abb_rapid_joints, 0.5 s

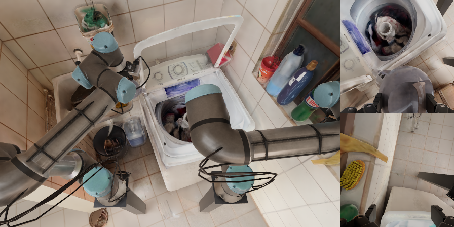R joints 3 -113 109 -86 -90 -117, 152 -616 228, 0 0 -100, -51 86 0, 88. L joints 54 -108 108 -102 -85 -110, 424 185 236, 21 -4 -98, -94 26 -21, 70. Camera -189 -21 962, 52 1 -85, -2 -100 -2
T_ROB_R: MoveAbsJ [3.3,-113.3,109.2,-86.1,-90.2,-116.6], vmax, fine, tool0;
T_ROB_R: g_MoveTo 87.6;
T_ROB_L: MoveAbsJ [53.9,-108.1,108.3,-101.6,-85.0,-109.8], vmax, fine, tool0;
T_ROB_L: g_MoveTo 70.4;

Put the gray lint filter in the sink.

T_ROB_L: MoveAbsJ [58.8,-127.0,124.2,-106.9,-87.1,-122.5], vmax, fine, tool0;
T_ROB_L: g_MoveTo 31.0;
